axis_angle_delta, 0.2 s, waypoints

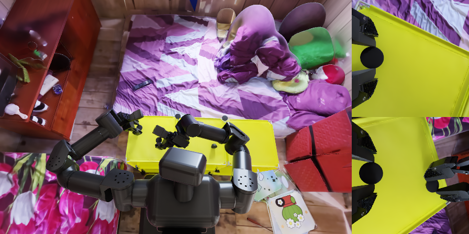R 298 134 73, 20 50 -84, 93 -38 0, 40. L 389 275 40, 14 -32 -94, -93 -36 -1, 39. Camera 14 34 1181, 37 0 -93, 2 -100 1

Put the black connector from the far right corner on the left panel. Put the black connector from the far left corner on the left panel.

right position: -1.0 2.2 -3.6; rotation: -0.39 0.10 0.91 2.3; gripper: 0.0
left position: -0.2 0.2 -1.0; rotation: 0.15 0.37 -0.91 1.7; gripper: 0.0
